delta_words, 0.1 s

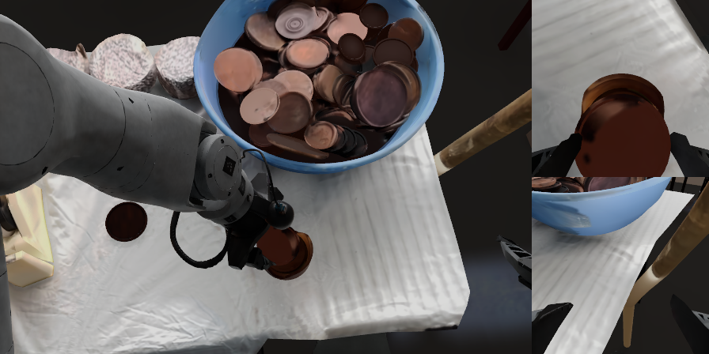R 374 652 202, -41 60 68, 86 2 50, 82. L 18 741 203, 41 91 -12, -27 0 -96, 70. Camera 812, 0 92 39, 100 0 0

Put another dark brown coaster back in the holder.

L right 5 near 1 cw 2 close 15
